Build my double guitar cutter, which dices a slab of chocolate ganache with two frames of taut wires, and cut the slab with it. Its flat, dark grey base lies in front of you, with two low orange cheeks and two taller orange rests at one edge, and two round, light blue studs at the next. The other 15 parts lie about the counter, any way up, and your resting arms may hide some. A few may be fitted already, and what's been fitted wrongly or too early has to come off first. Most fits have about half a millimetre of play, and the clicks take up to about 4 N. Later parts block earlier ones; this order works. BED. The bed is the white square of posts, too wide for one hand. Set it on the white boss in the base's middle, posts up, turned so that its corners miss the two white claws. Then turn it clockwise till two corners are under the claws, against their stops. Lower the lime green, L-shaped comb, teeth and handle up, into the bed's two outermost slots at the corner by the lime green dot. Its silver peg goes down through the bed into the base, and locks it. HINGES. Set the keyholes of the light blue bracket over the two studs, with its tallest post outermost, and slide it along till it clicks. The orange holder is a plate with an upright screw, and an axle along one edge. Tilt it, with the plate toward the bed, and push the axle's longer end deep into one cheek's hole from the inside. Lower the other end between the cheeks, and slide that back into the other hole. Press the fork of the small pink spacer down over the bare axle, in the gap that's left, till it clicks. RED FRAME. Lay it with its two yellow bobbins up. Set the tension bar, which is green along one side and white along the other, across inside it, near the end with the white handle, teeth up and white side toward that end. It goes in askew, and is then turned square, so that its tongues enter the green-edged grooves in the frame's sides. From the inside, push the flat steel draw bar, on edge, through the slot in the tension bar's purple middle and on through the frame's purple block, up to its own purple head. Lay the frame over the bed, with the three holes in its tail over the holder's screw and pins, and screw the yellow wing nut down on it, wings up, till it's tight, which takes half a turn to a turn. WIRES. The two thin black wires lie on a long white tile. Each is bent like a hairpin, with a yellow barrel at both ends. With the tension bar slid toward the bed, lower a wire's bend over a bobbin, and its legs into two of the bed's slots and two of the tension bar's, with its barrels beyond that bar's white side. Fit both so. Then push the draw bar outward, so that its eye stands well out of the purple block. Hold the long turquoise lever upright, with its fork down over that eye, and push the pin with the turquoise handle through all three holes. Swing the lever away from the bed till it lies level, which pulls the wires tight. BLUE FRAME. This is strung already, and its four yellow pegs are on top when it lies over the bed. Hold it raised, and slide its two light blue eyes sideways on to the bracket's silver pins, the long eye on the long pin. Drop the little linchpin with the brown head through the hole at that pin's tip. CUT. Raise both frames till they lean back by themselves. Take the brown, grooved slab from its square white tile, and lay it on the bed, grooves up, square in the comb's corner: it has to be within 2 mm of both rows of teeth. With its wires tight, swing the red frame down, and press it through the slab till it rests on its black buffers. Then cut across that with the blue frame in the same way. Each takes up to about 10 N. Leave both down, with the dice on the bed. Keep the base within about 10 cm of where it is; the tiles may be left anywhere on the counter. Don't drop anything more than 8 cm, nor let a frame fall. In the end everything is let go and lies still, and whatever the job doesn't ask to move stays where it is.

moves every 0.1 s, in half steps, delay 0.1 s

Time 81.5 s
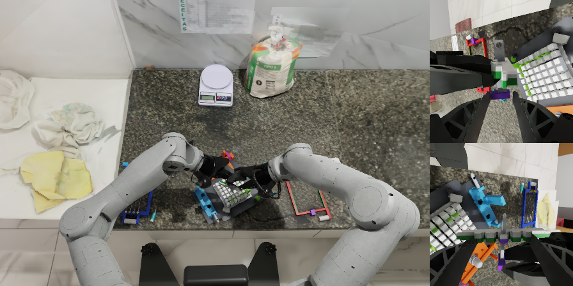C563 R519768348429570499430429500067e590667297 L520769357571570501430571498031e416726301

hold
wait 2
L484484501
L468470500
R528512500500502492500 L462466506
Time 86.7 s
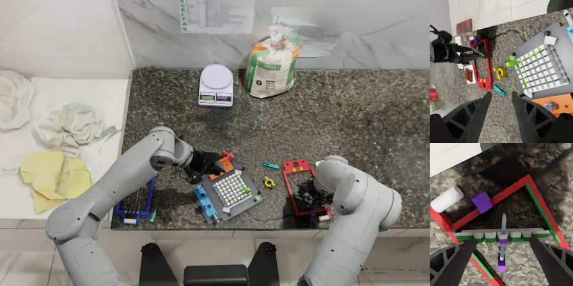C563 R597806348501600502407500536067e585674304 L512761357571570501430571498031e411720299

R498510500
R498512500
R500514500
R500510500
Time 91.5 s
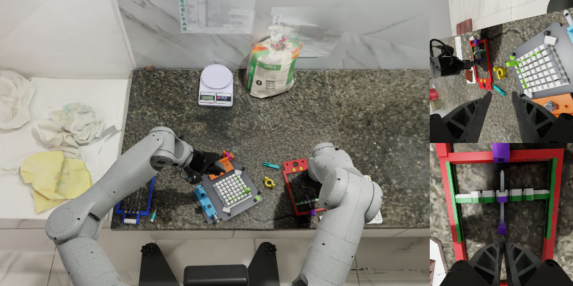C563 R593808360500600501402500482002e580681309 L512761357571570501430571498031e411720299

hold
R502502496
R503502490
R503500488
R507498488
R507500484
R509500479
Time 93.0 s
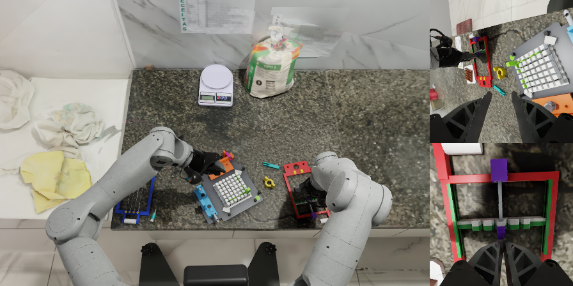C563 R595808352500600501402500482002e583677307 L512761357571570501430571498031e411720299

R505500490
R507500490
R507502486
R507500488
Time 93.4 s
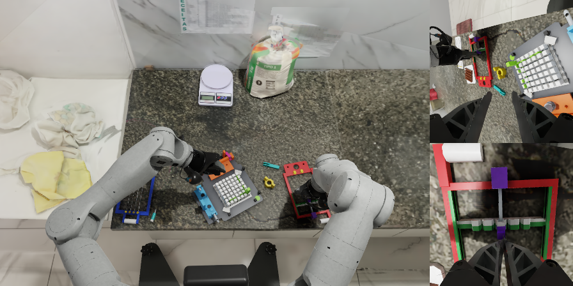C563 R595808350500600501402500482002e583676306 L512761357571570501430571498031e411720299

R506500494
R504500498
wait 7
R502500496500498502500
R503500490
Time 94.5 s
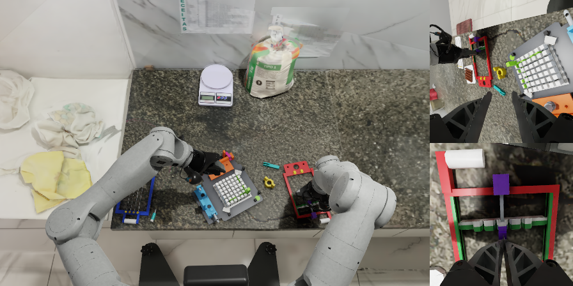C563 R596808349500600502402500481002e584676306 L512761357571570501430571498031e411720299

R502500492
R500500492
R501500490500498500500
R501500490
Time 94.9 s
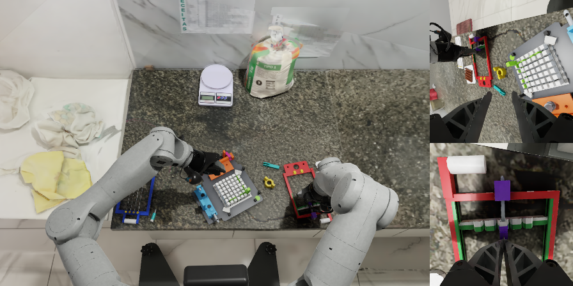C563 R596808347499600501402499480002e585675305 L512761357571570501430571498031e411720299

R500500496
hold
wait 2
R500482504
R498464506
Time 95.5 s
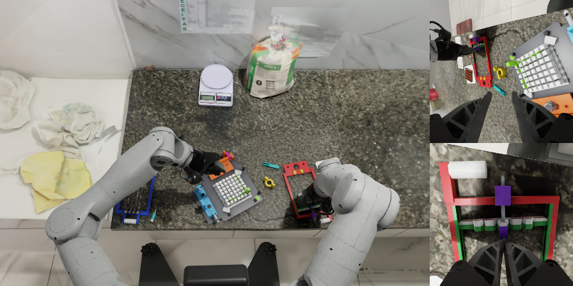C563 R596807346499600501402499480002e585674304 L512761357571570501430571498031e411720299

R502460504498514502515
R504466498496528504515
R510480493496536504510
R512492493494538504500
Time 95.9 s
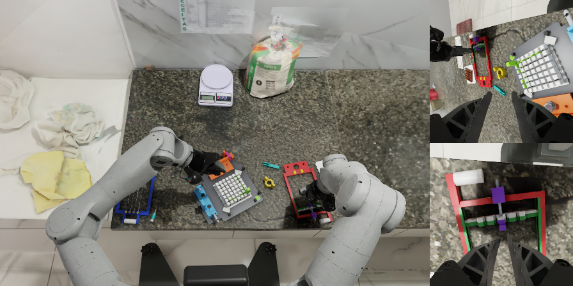C563 R597800346497600500400497497016e586671302 L512761357571570501430571498031e411720299

R513500491492538504500
R514500493494538502500
R513500491494538502500
R511500489492538504500
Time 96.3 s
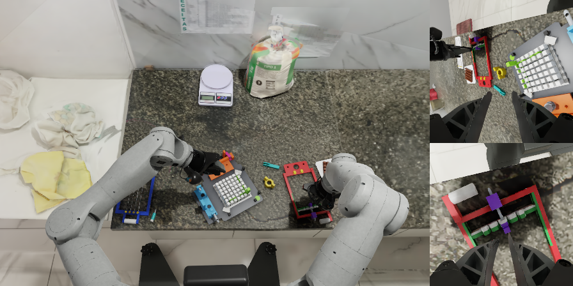C563 R599800344493600496404494526017e587671302 L512761357571570501430571498031e411720299

R513500489492538504500
R513500491492538502500
R513502491492538502500
R511502491494536502500
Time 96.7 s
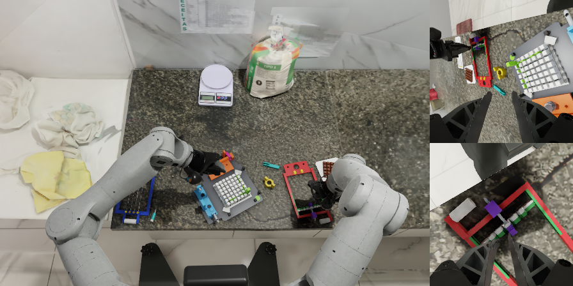C563 R601800342488599493415493552017e587673302 L512761357571570501430571498031e411720299

R513500489494536502500
R511500489492538504500
R513500491492538504500
R513500491492538502500
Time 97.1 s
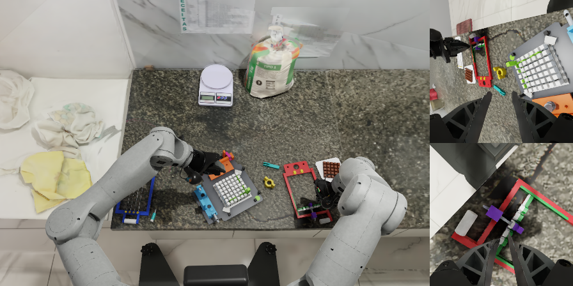C563 R603800340482598493436494577017e587674303 L512761357571570501430571498031e411720299

R513500491492538502500
R511500491494536502500
R511500491494534502500e521504489
R511500491494534504500e527504484
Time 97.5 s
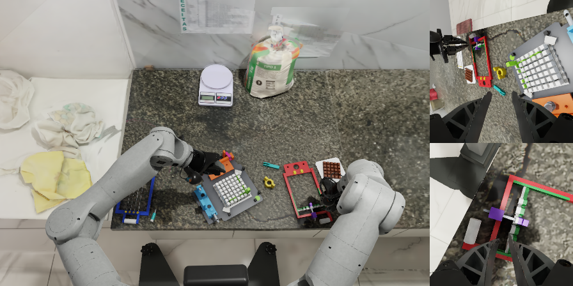C563 R605800338480598492456498590017e588675303 L512761357571570501430571498031e411720299

R504498500498524504500
R506498500498524502500
R508500496494530502500
R508500494494522502500e523504485
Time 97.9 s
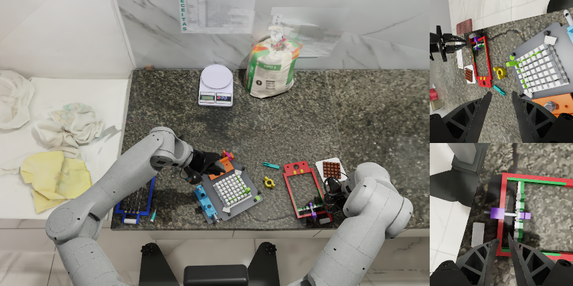C563 R606800337475597494476500597017e592675300 L512761357571570501430571498031e411720299

R504500500500508500500e519502487
R496498506
R496498504
hold
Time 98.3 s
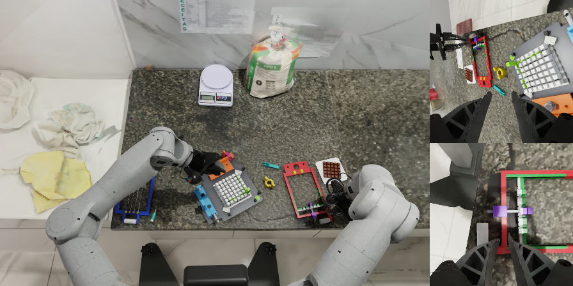C563 R607800336475597495479500598017e594676299 L512761357571570501430571498031e411720299

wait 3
R492526502
R484554501500500502500
R484556493
R490542493
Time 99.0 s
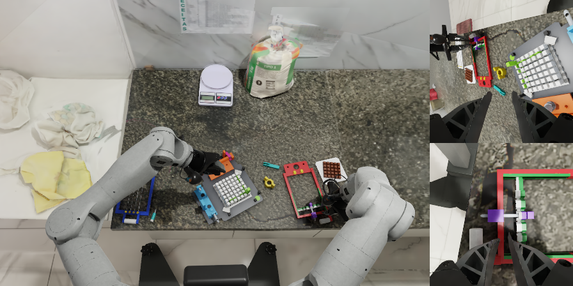C563 R604808337474596495479499598017e594680301 L512761357571570501430571498031e411720299

R496522496498500500483
R500508498498500500483
R502500500500500500494
R500500500500500500493
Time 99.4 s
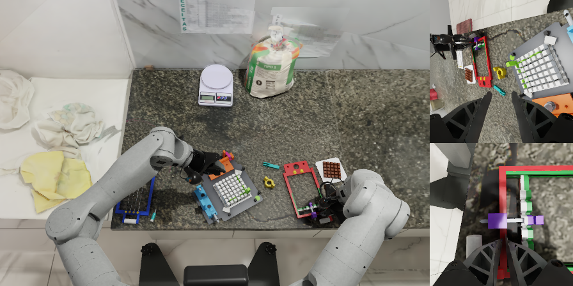C563 R604810337474596495479500598008e594682302 L512761357571570501430571498031e411720299

R500502498500500500493
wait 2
R496474498
R492446498
R468420506502496500493
R446412505502492498493
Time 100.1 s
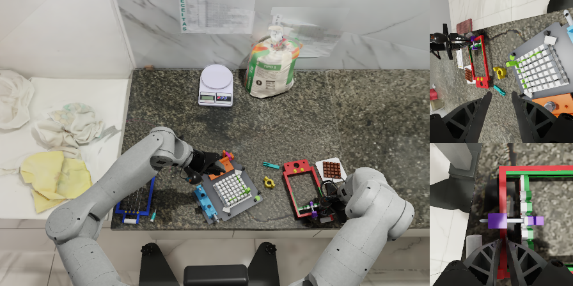C563 R601802336474596494478500598008e592675300 L512761357571570501430571498031e411720299

R422420505500488500493
R412434503500488500493
R412460503500488500493
R420480503500488500493
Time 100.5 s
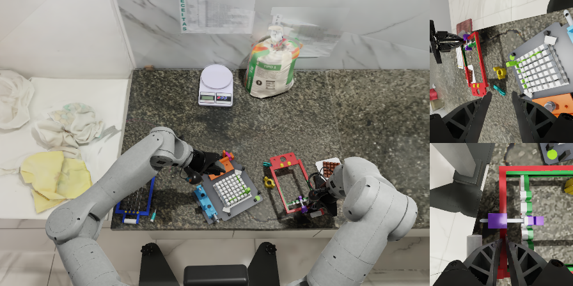C563 R585789337475597492471500596008e584663298 L512761357571570501430571498031e411720299

R424492501500490500493
R452494501500494500493
R452496501500492502493
R440500502500492500493
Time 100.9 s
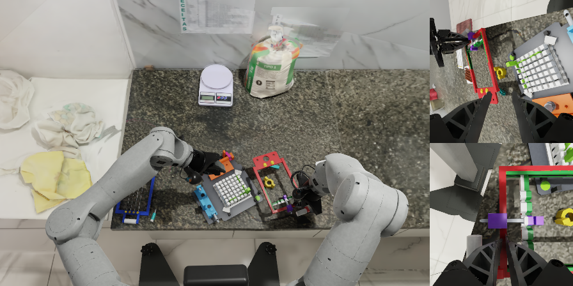C563 R574788337475596491466500594008e578660298 L512761357571570501430571498031e411720299

R422500503500490500493
R452500501500492500493
R452500501500492500493
R440502502500492500493
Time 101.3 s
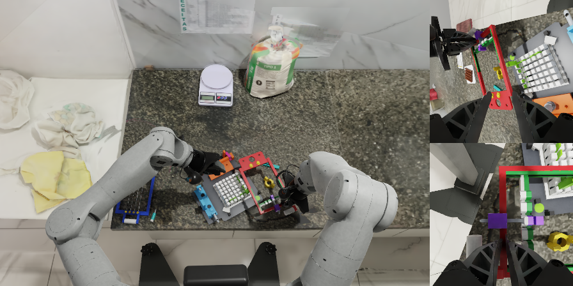C563 R563788337476597490461500592008e573659300 L512761357571570501430571498031e411720299

R422504501500488502493
R454502499500492500493
R458506499500494500493
R454510501500494500493
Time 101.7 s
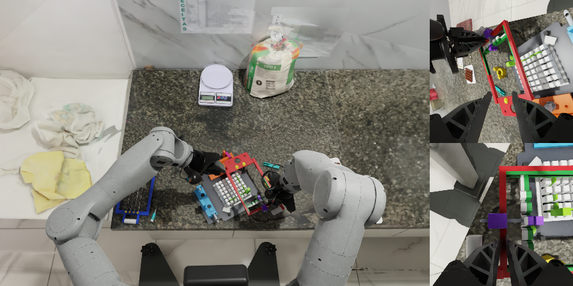C563 R550789338477597488455500589008e567659302 L512761357571570501430571498031e411720299

R450512501500492500493
R462510500
R468506502500496500493
R478504501
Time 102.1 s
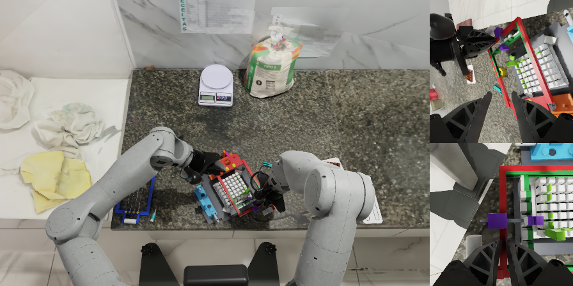C563 R543791337477596487452500588008e564660304 L512761357571570501430571498031e411720299

R488508503
R492512502
R490512503
R490510503
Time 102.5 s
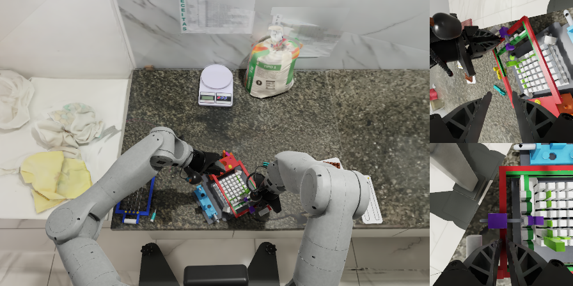C563 R541793337477596487452501588008e563661305 L512761357571570501430571498031e411720299

R492510504502498500493
R492510504
R494510502
R496506502
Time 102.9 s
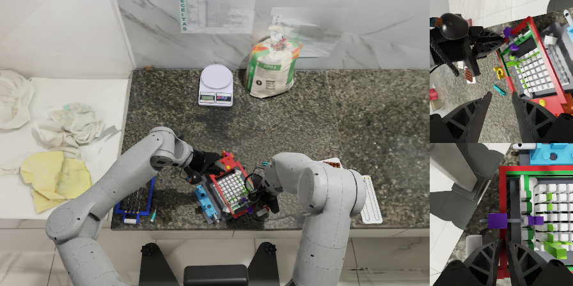C563 R540795337477596487451500587008e562663306 L512761357571570501430571498031e411720299

hold
R498498504
R498498504
hold
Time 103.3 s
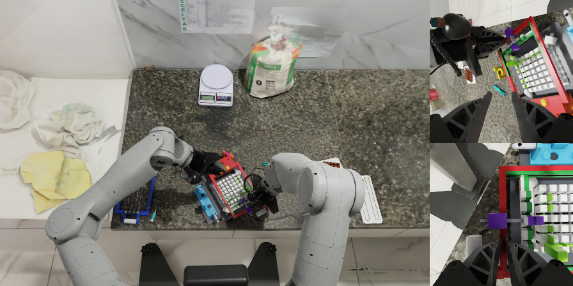C563 R540795338477597487451500587008e562663306 L512761357571570501430571498031e411720299

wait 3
R500504500498498500493
R498508498
R498518496
R498526498
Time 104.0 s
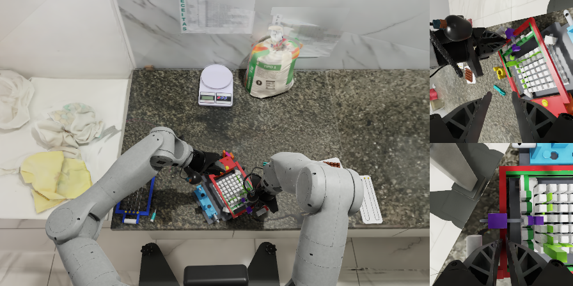C563 R539797338477596487450500587008e562664307 L512761357571570501430571498031e411720299

R500528498
R500528498
R500518498
R500516498
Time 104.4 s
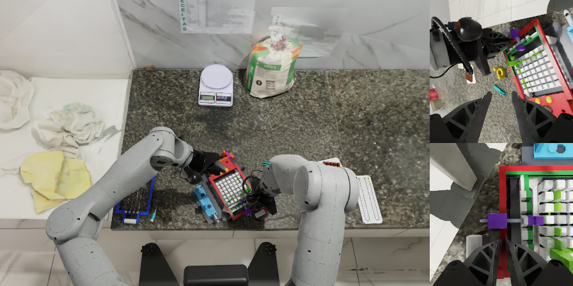C563 R539801338477596486450501587008e561668309 L512761357571570501430571498031e411720299

R500516500
R500518498
R500512498
R500508500
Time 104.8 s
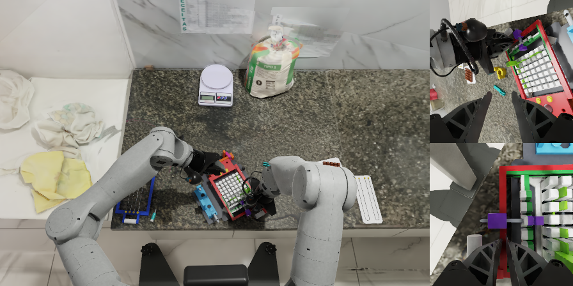C563 R539804338477596487451500587008e561670310 L512761357571570501430571498031e411720299

R498506502
R500506500
R500506498
R500506496
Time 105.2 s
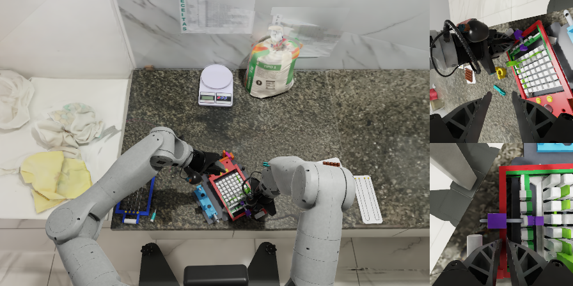C563 R539805338477596486450501587008e561670311 L512761357571570501430571498031e411720299

R502508496
R500508496
R500508498
R500506498
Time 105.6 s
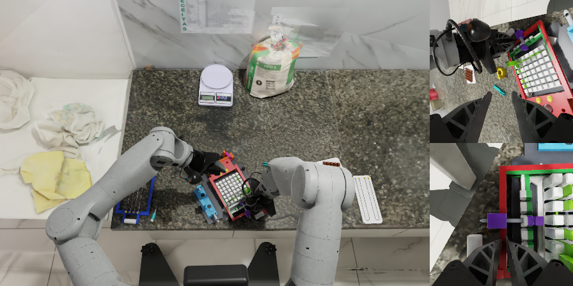C563 R539806338477596487450500587008e561671311 L512761357571570501430571498031e411720299

hold
hold
hold
hold
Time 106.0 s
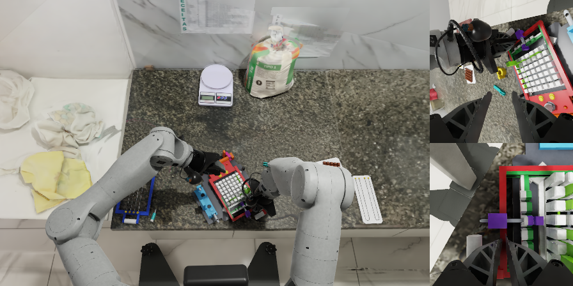C563 R539806338477596486450501587008e561671311 L512761357571570501430571498031e411720299

hold
hold
R500502500500500502514
R500502500500500502511
R500500500500500500508
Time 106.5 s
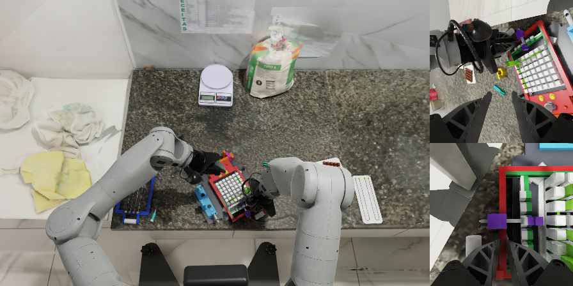C563 R539806338477596487450500587018e561671311 L512761357571570501430571498031e411720299

hold
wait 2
R514472503500504500500
R526444506498506498500
R553456507498520494507
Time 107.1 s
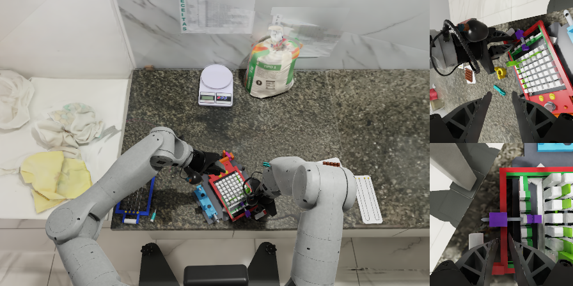C563 R542801338477596486452501588018e563669310 L512761357571570501430571498031e411720299

R568482504498532492507
R552498495496524494505
R548500495496524494500
R562500496496532492500
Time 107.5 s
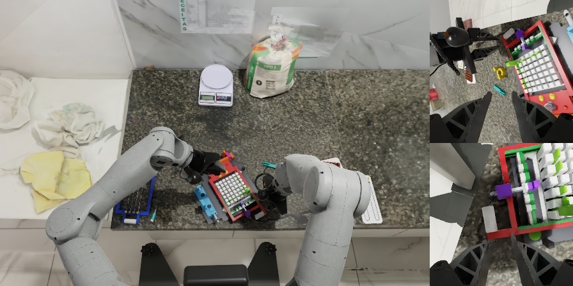C563 R552799339479597488469505595025e567666307 L512761357571570501430571498031e411720299

R550500497498524494500
R550500497498524494500
R562500496496532492500
R550502495498522494500
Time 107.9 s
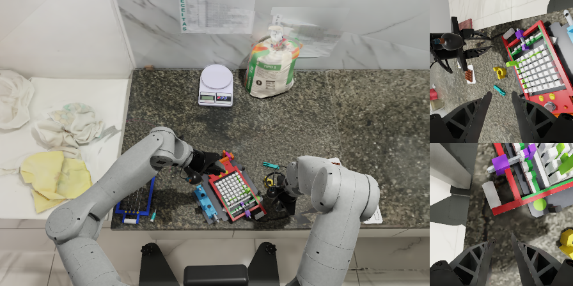C563 R563799338481598490490509599025e571665305 L512761357571570501430571498031e411720299

R548500499498524494500
R564500498496534492500
R550500499498522494500
R548500499498522494500
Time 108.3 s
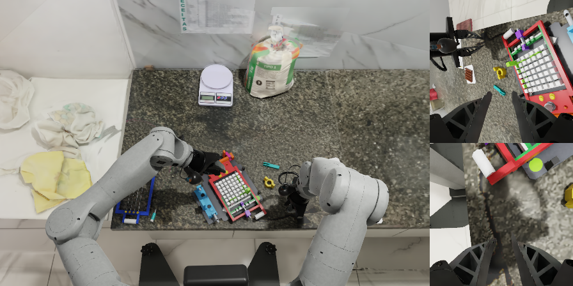C563 R573799338484598491508510599025e575666304 L512761357571570501430571498031e411720299

R562500498496532492500
R552500499498524494500
R550500499498524494500
R564500498498532492500
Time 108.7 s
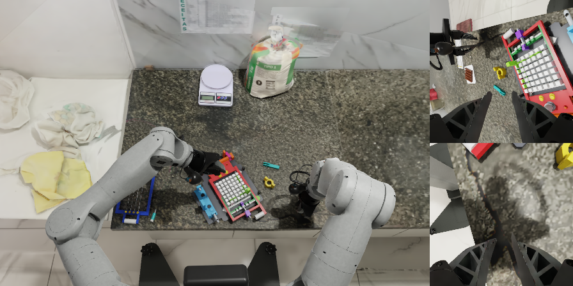C563 R582799337486599491526512596025e579666303 L512761357571570501430571498031e411720299

R550500499498522494500
R550500497498524494500
R564500498496532492500
R550500495496522494500
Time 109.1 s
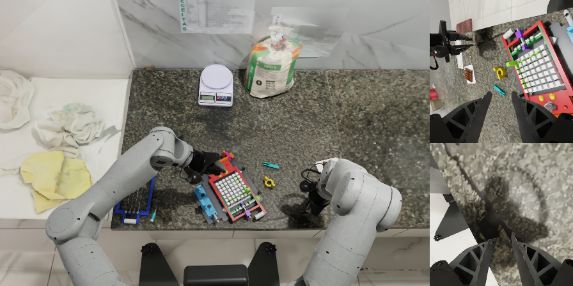C563 R594799337489599492546513588025e582667302 L512761357571570501430571498031e411720299

R548500499498524494500
R564502496496534492500
R552502495498522494500
R550502497498522494500
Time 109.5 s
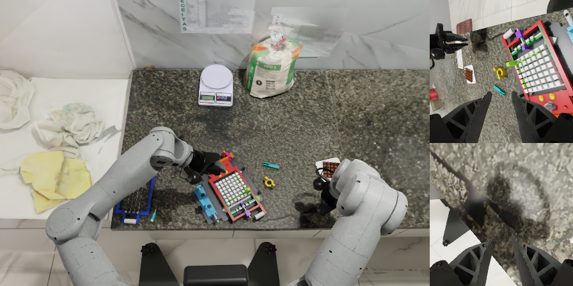C563 R604799337491599491561512579025e586670301 L512761357571570501430571498031e411720299

R562500498496532492500
R550500497498524494500
R550502497498522494500
R564502496496532492500
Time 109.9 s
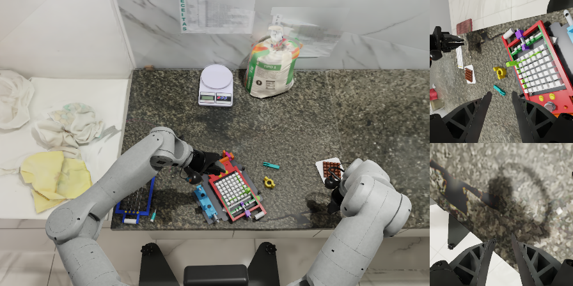C563 R613799337493599491574511566025e589672301 L512761357571570501430571498031e411720299

R552502497498524494500
R550500497498522494500
R564500494496532492500
R550502495496522492500
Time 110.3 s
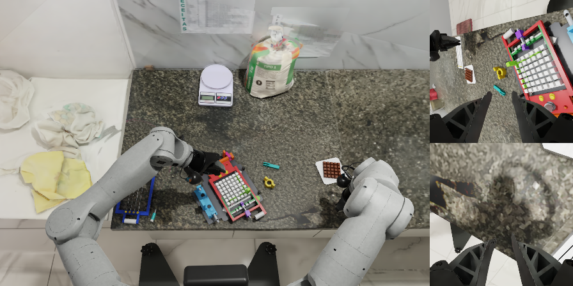C563 R626799336497599489588508548025e592676301 L512761357571570501430571498031e411720299

R550502497496522492500
R562500498496532492500
R550500497498524494500
R546502495498520494500
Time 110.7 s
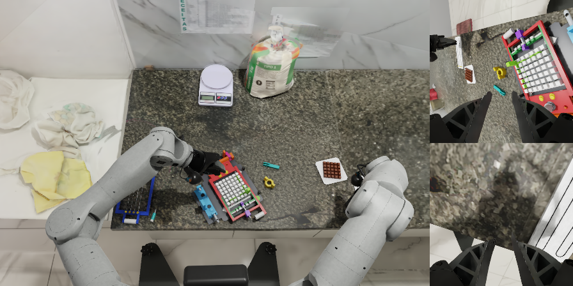C563 R635799336499599487594506533025e595681301 L512761357571570501430571498031e411720299

R546500497498524494500
R550502497498524494500
R530502498498512496500
R524502499500510498500
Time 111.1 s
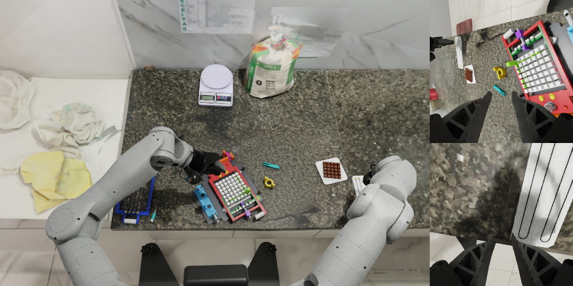C563 R643799335500599485598503520025e597685301 L512761357571570501430571498031e411720299

R522500499500512498500
R526500498498512496500
R520502499498510498500
R516502499500508498500
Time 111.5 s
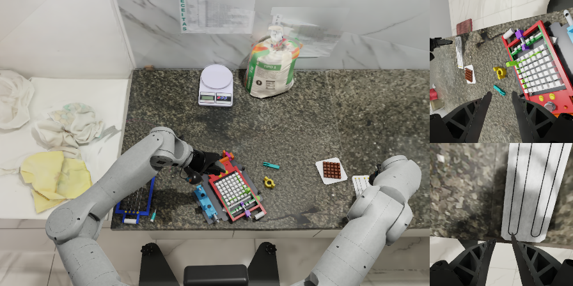C563 R647799335500599485599502512025e598688300 L512761357571570501430571498031e411720299

R514502497500506498500
R512500499500506498500
R514500499498508498500
R514500499498508498500
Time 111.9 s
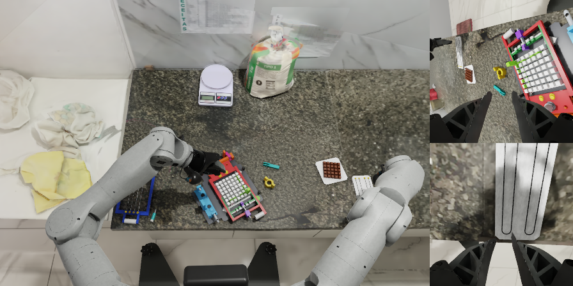C563 R650798335501599484600500506025e599691300 L512761357571570501430571498031e411720299

R510502499
hold
hold
hold
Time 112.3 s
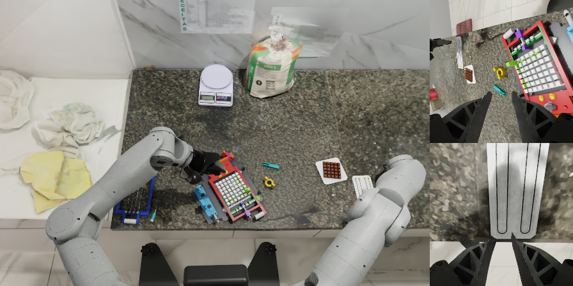C563 R650799335501599484600500505025e599693300 L512761357571570501430571498031e409720299

hold
R500520496 L470500500498494504500
R500538492 L440500500499488510500
R501542490 L432502502499488512500
R502532492 L434500500499488510500
R502526496502500500500 L428500500499486512500
